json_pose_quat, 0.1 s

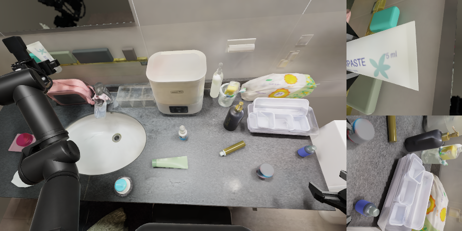R 252 -435 162, 75 28 -60, 36 -93 1, 107. L 670 641 298, 80 33 -50, 38 -93 0, 42. Camera 153 3 792, 46 11 -88, 6 -99 -10
{"right": {"position": [0.252, -0.435, 0.162], "rotation": [0.077, -0.879, -0.164, -0.442], "gripper": 0.107}, "left": {"position": [0.670, 0.641, 0.298], "rotation": [0.096, -0.849, -0.166, -0.492], "gripper": 0.042}}

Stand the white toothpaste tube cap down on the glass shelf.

{"left": {"position": [0.670, 0.641, 0.295], "gripper": 0.000}}
